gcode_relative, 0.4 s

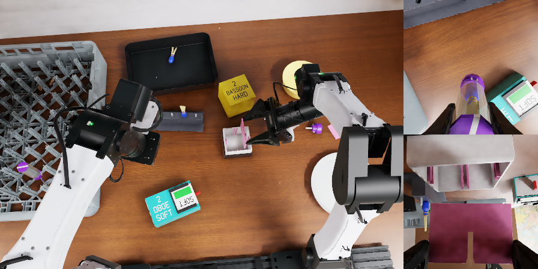R 332 -125 115, -5 82 -57, -100 -2 5, 65. L 277 131 208, 25 -8 -97, -34 -94 -1, 26. Camera 21 11 915, 36 -2 -93, -8 -100 -1

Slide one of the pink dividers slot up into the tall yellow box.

T1 G91 G1 X0.0 Y0.1 Z-3.4 A-0.1 B0.0 C0.3 S58.1
T2 G91 G1 X0.0 Y0.0 Z0.0 A0.0 B0.0 C0.0 S0.0
